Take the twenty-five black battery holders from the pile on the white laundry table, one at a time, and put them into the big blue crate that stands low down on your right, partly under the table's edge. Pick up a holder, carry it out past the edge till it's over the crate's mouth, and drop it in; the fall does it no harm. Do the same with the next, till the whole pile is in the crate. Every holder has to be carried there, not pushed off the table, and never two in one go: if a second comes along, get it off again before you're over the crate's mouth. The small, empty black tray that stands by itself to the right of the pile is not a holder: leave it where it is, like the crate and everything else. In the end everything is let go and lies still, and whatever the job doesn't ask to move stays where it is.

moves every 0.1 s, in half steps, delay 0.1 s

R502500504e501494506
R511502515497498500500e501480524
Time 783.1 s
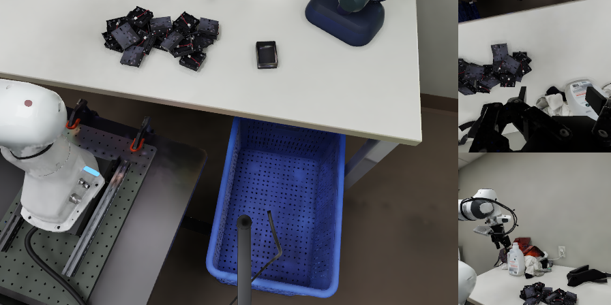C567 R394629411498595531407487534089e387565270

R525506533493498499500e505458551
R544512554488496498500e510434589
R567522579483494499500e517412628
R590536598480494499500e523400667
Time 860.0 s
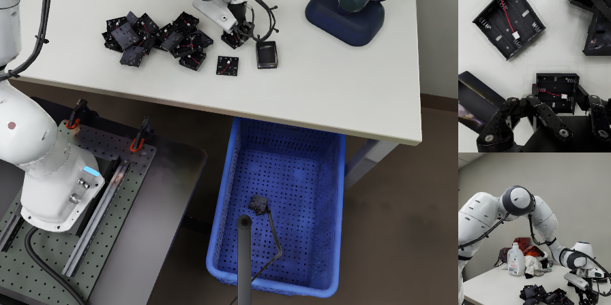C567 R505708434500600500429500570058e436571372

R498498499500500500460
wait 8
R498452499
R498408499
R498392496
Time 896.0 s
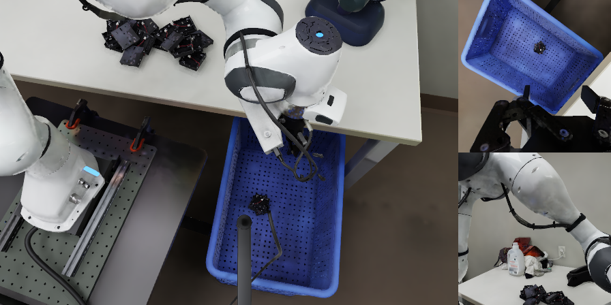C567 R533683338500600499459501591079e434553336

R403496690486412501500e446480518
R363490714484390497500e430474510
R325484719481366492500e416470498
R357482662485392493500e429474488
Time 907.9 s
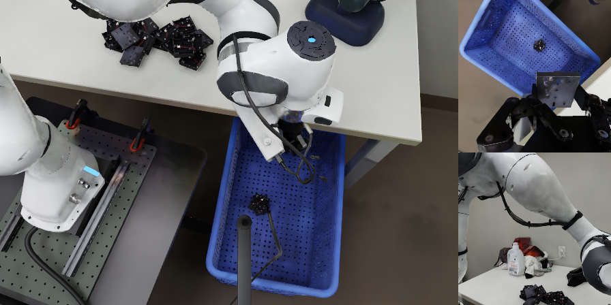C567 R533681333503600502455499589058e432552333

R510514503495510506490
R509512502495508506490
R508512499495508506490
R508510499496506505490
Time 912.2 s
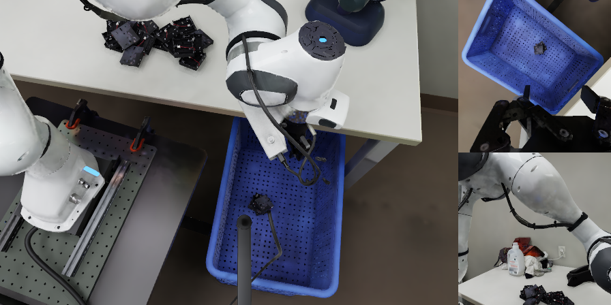C567 R535683333500600500459499591078e434553335

R380510784527486504500e442478520
R387508760526488503500e446480518
R306504824532486505500e420472515
R353500713523492503500e439478504
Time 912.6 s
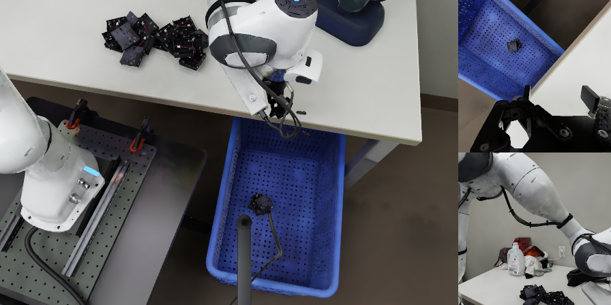C567 R521684367496599510451489587078e429551338

R256496755526488509500e415472493
R317494668519494505500e436478486
R219492696522490511500e412474474
R295492627516496506500e436480474
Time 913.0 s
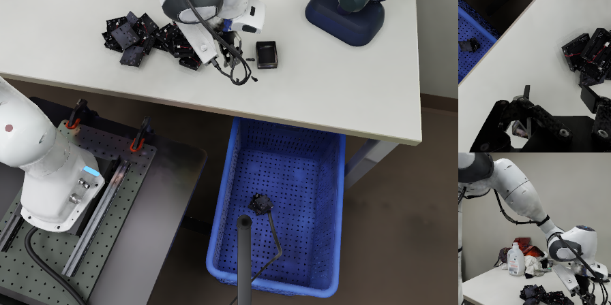C567 R490684403489597520445477580078e419548340

R218492623515490510500e419480460
R304494569511496506500e443486466
R259496553509494508500e434486454
R267500526506494505500e437488448
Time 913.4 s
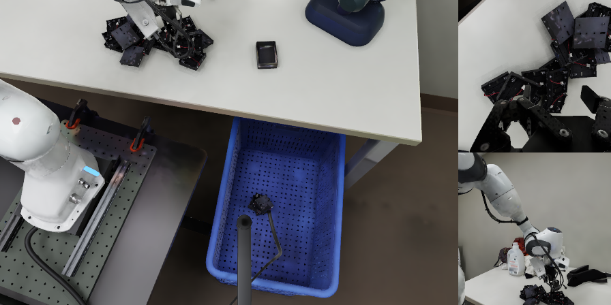C567 R449683423480595524439469573078e408545336

R302502508505496504500e447490451
R377500495e465494461
R451498491503506500500
R496498492503510500500
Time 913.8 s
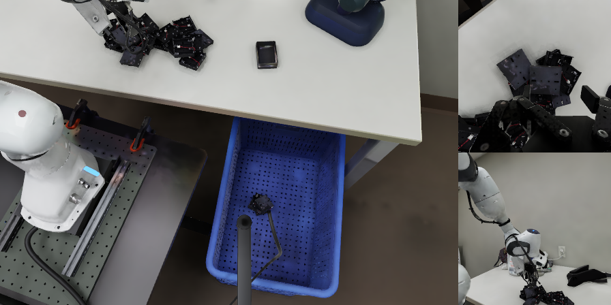C567 R423683425477594523436467569078e402544331

R510500498503510500500
R510502500503510500500
R509502502503510500500
R507502501503508500500
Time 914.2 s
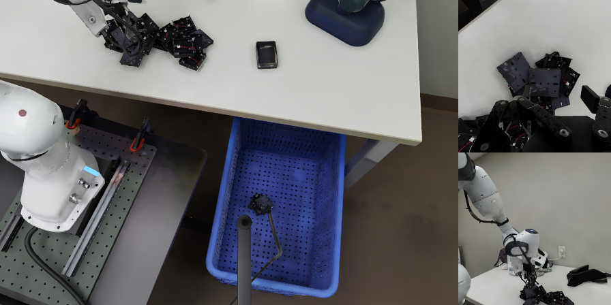C567 R423683424477594524437467570078e401544330

hold
hold
hold
hold
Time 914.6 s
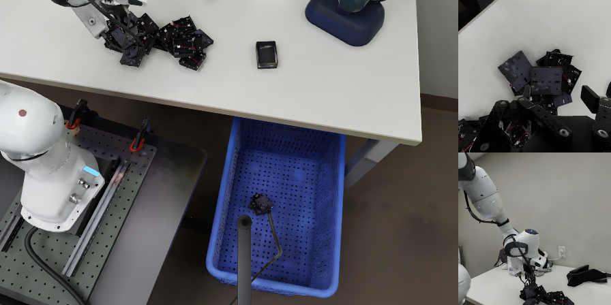C567 R424683424478594526439466572078e401544330

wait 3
R495528503
R495550506
R495562506
R496572507497494497500
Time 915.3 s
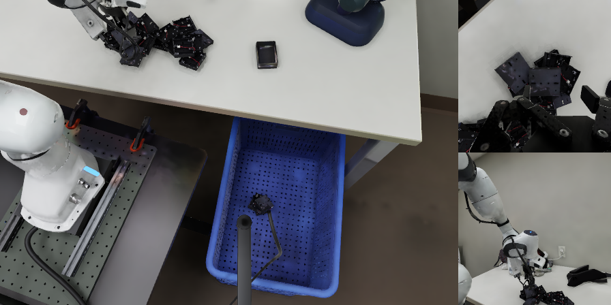C567 R423686425478594528441465573078e402544332

R500570510497494497500
R502562517497494497500
R502552523498494499500
R502544523498494499500
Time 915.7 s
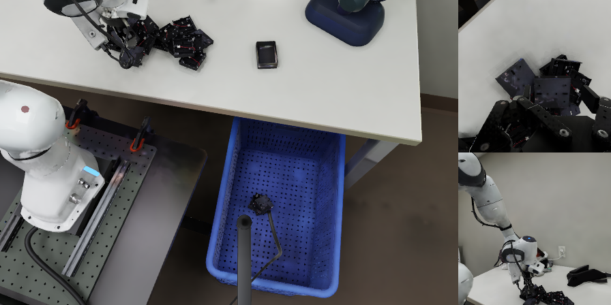C567 R422692424479594527441466573078e403545339

R502540523
R501534521
R499532520
R499532520
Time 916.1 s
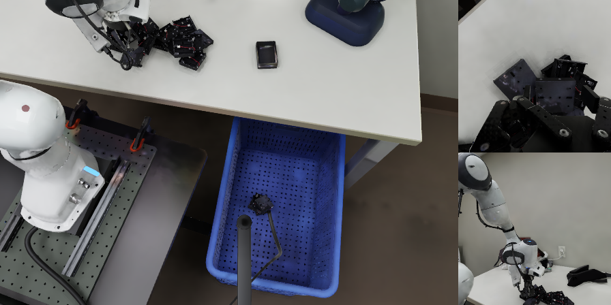C567 R422696425479594526441466573078e404547344

R499532520
R500528518
R502522517
R501518514
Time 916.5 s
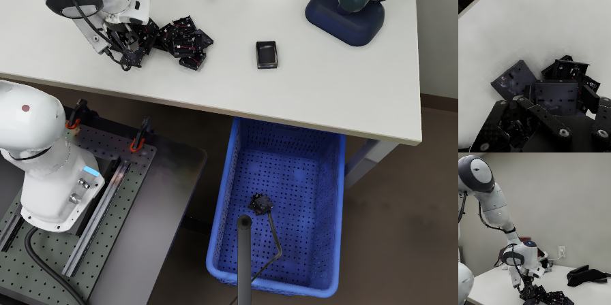C567 R421698426479594526440466573078e405547347

R501514514
R501514514
R501514514
R501514511
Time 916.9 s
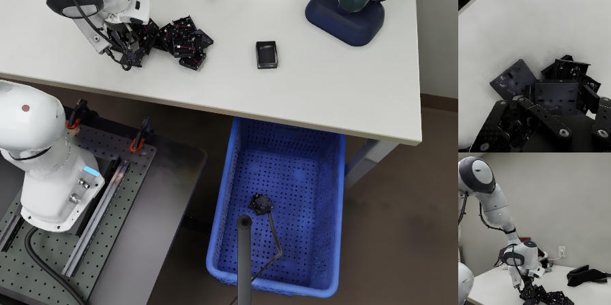C567 R421699426479594526439466572078e405548348

R502512507
R503508503
R504502501
hold
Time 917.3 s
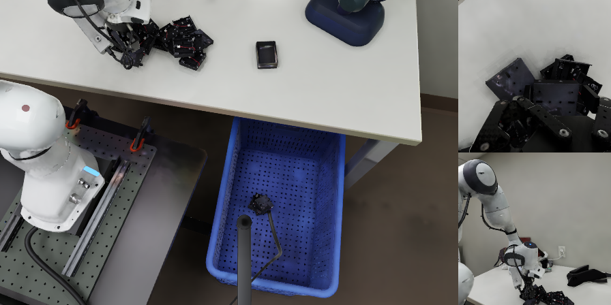C567 R421700427479594525439467572078e405549350

hold
R504500501500500500460
R504500501500500500460
R503500500499500502460
R500500497499500502460
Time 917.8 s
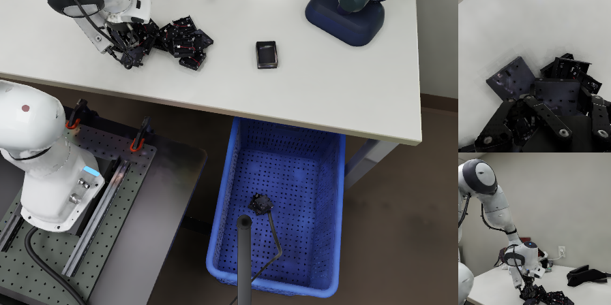C567 R421700428479594526438467571063e405548350

R501500496499500502460
R501500496499500502460
R502472494
R504442493
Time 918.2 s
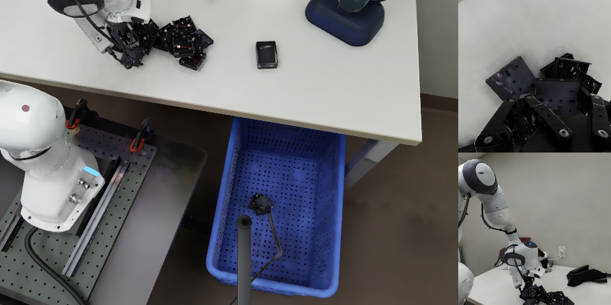C567 R421700428479594526438467571063e405548349

R504414493
R500392487
R495388478501504506490
R493396468501504506490
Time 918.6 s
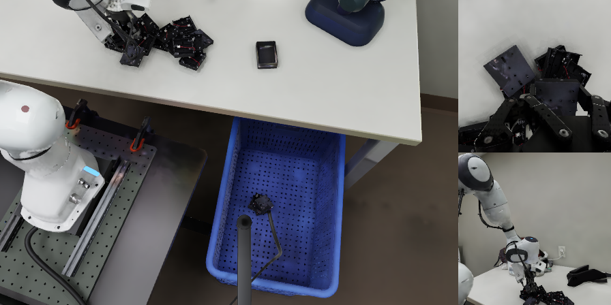C567 R423692431480595526436468570063e405547344

R491426461498504506490
R491454461496504505490
R489476463495504503490
R491486467495504503490
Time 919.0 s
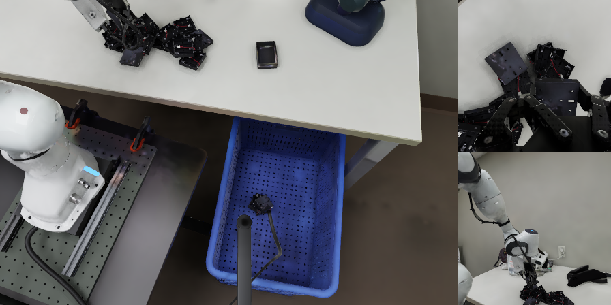C567 R423682430479594527437466569063e402544334

R491490470495504503490
R492488472495504503490
R493486476497504503490
R496488483
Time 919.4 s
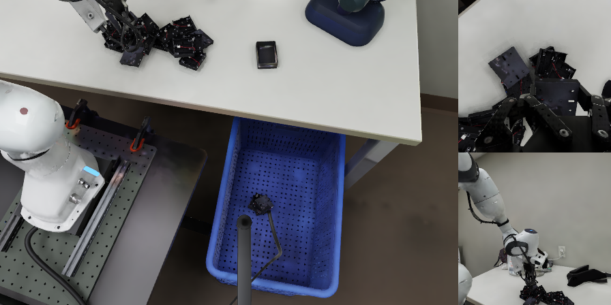C567 R423682428479594526437467571063e402544332

R498490490
R499496494
hold
R500502503
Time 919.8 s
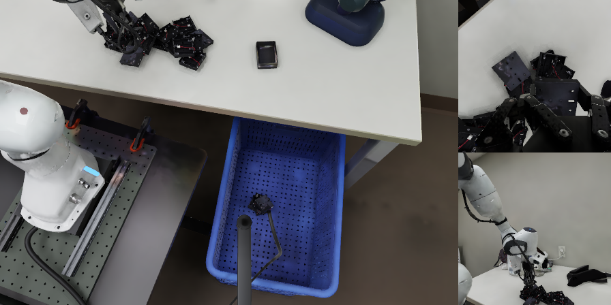C567 R422680426478594526439466571063e401544328

R502504504
R501504506
R501504506
R501504506
R501504506
R501504506
R501504506
R501504506
R501502506
R501502506
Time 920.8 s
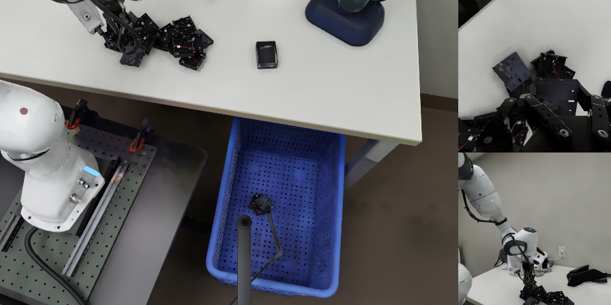C567 R422681426478594526439466571063e401544328

R502500504
hold
hold
hold
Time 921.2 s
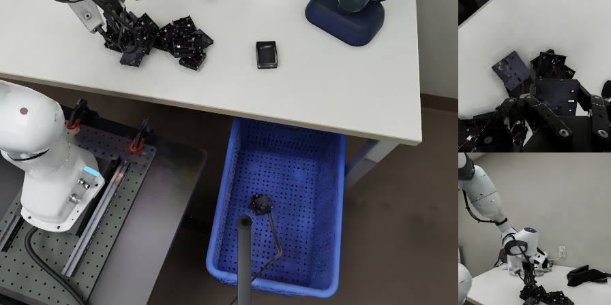C567 R422681426478594526439466571063e402544329

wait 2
R527500502498504499490e505500507
R605500498497516500490e521502522
R722502478494536498490e548508542
R702504477493532499490e545508540
R788512426487546500490e572514551
R702512441489530501490e554512542
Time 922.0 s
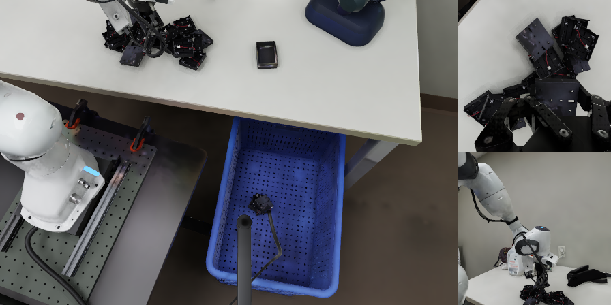C567 R448680423484595528449468580063e406545332

R789518362483544496490e579520542
R707514390484532497490e559516533
R782518286475546495490e586524527
R697514336481532498490e566520521
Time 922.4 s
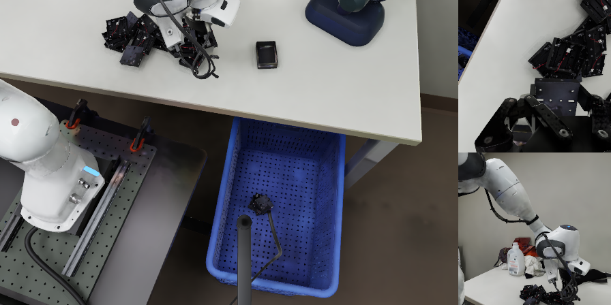C567 R486682406492597524467475591063e415547336

R741514232473546498490e588528510
R661512304479532501490e566522508
R672508225472540500490e579528498
R609506308479526501490e555522499
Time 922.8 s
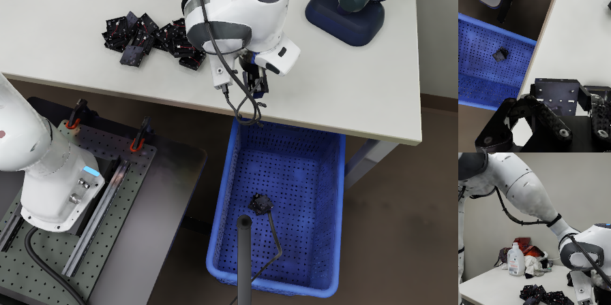C567 R518683371499599514487486598063e425549337

R603502271476528501490e560524493
R573500311479524503490e549522494
R547500370486516504490e537516496
R524502437492508504490
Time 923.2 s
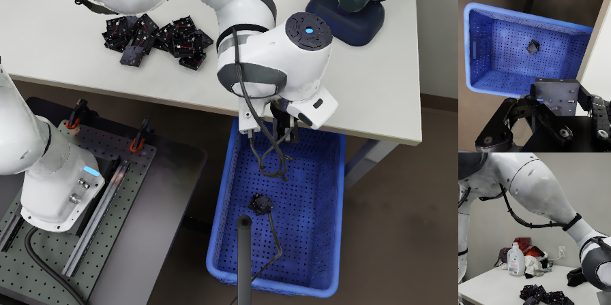C567 R533683337502600502502497600063e433552335

R509502486
R499502507
R496500507
R498500506
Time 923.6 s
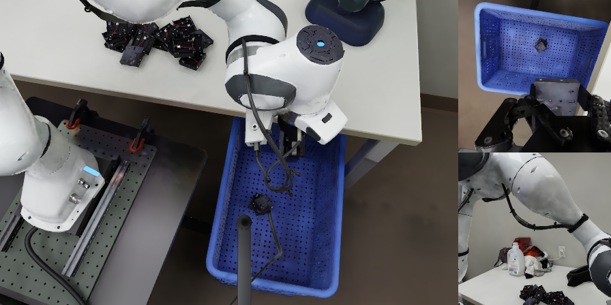C567 R536683332502600500504500600063e435553335

R496498505
hold
hold
hold
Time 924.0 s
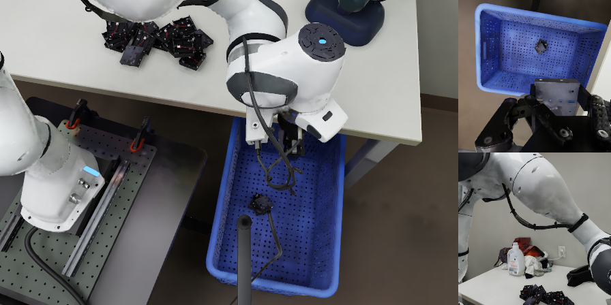C567 R535683333500600500503500600063e435553335

hold
R500498500500502500515
R500496500500500500515
R500496500500500500515
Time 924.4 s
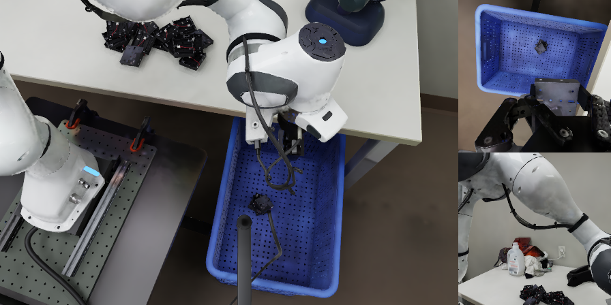C567 R535683333500600500504500600066e435553335

R500496500500500500508
hold
hold
hold
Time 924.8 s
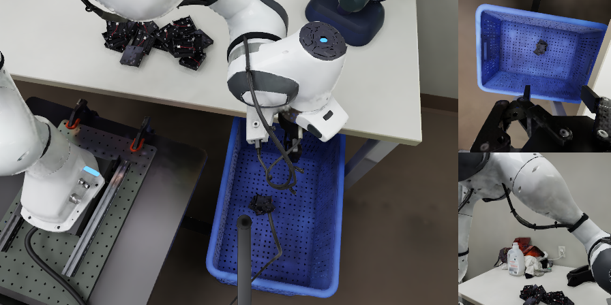C567 R535683333500600500504500600078e435553335

hold
hold
hold
hold
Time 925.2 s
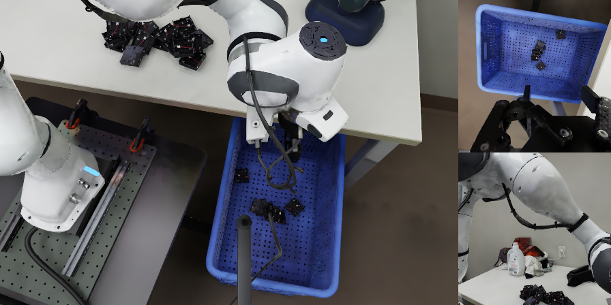C567 R535683333500600500504500600078e435553335

hold
hold
R485502537502492501500e492496504
R443510629502472504500e471488513
R368516752501440506500e440478523
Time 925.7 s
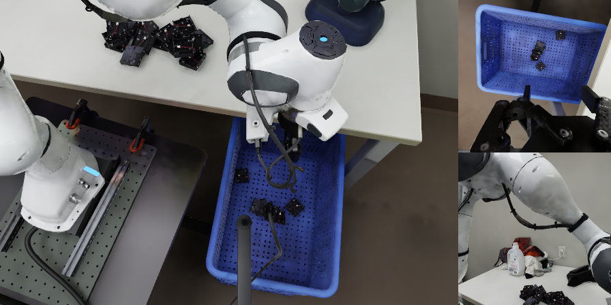C567 R535683335500600499502501600078e434553336

R375514724500448503500e442478517
R293514783499426502500e413468511
R344506680501446498500e433474497
R256506718501420496500e409468485
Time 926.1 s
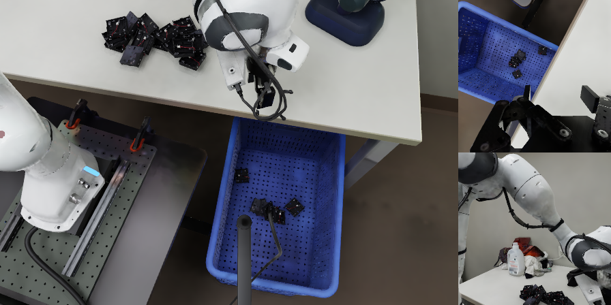C567 R515686373496600497471502596078e427551341

R316502641504442495500e430474478
R222504668502416491500e407470465
R290502610504438493500e431476464
R218502607503418490500e415476449
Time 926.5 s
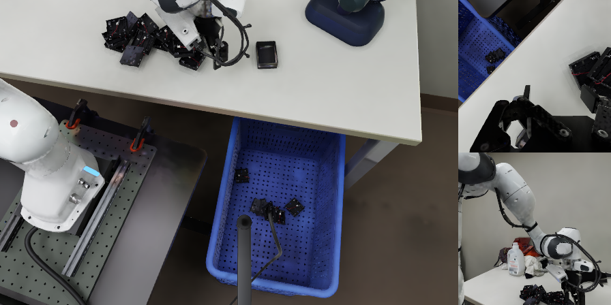C567 R483687400498600493439505579078e417548341

R301500559506442492500e440482453
R263500543506428489500e432482441
R270502515506426487500e435484434
R303502501506434489500e446488437
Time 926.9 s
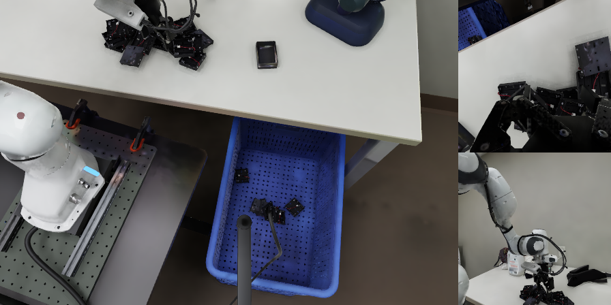C567 R447688413505600492415508552078e408546338

R371500490506458492500e464492450
R443496487507480498500
R490496490508492499500
R502498494507498501500
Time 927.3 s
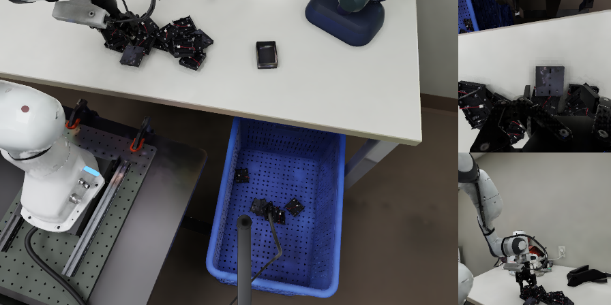C567 R427688413511599494406512532078e402544332

R501500496507498501500
R500500497506498502500
R501500496
hold
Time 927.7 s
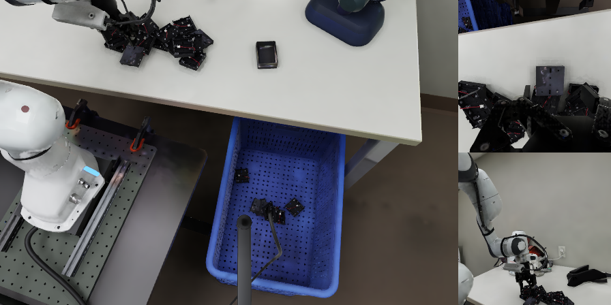C567 R427688413510599495406511532078e402544331

hold
hold
hold
hold
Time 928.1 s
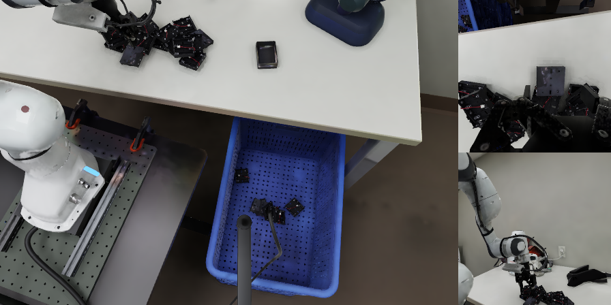C567 R427688413510599497406511531078e402544330

hold
hold
hold
R501532506500500497500
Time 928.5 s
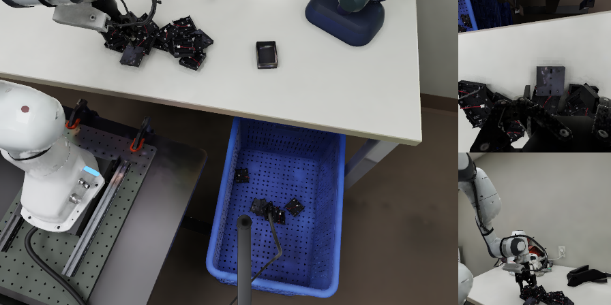C567 R427688413510599497406510531078e402544331

R504554508497502495500
R505566509497502495500
R505574509495504493500
R504572511497504495500
